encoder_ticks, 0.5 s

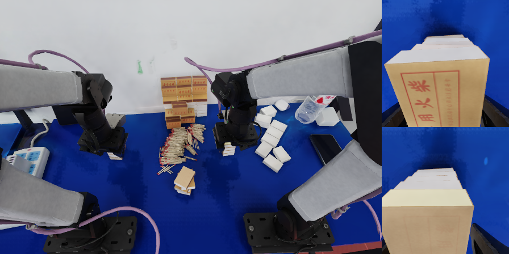R joints 25 91 49 -50 0 21, 217 -126 46, -2 -1 -100, 8 -100 1, 58. L joints -1 83 42 -50 -1 6, 208 228 46, -2 1 -100, -12 -99 -1, 58. Camera -86 7 546, 61 -2 -79, -3 -100 1
2335,3080,2608,1480,2049,2286,58,2037,2996,2530,1477,2040,2116,58

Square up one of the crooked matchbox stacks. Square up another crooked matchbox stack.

2338,3079,2608,1481,2049,2283,58,2042,2994,2529,1485,2047,2122,57
